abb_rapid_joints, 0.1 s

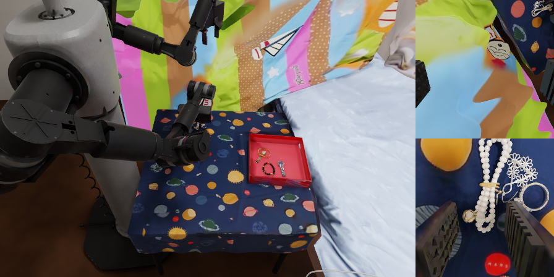R joints -45 114 23 -54 35 77 -12, 367 186 20, 6 28 -96, 98 -21 0, 32. L joints 16 108 63 85 -121 142 87, 457 395 359, 0 2 -100, -69 -72 -2, 80. Camera 323 -766 866, 7 71 -70, 99 -10 0
T_ROB_R: MoveAbsJ [-45.4,113.9,23.3,-53.6,35.4,76.5,-12.0], vmax, fine, tool0;
T_ROB_R: g_MoveTo 32.0;
T_ROB_L: MoveAbsJ [15.7,108.3,62.7,85.5,-120.5,141.6,86.6], vmax, fine, tool0;
T_ROB_L: g_MoveTo 80.0;

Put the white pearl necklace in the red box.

T_ROB_R: MoveAbsJ [-45.4,114.0,23.0,-53.4,35.1,76.3,-11.9], vmax, fine, tool0;
